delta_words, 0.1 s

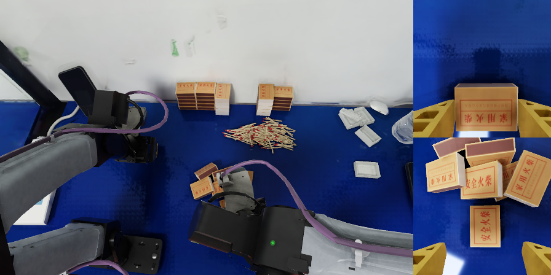R 17 560 110, -17 89 43, 97 8 24, 64. L -215 597 281, 3 93 37, 100 1 -10, 49. Camera 619, -6 89 46, 100 7 0

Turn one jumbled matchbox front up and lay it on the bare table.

R open 1 L near 1 tipaway 0 close 5
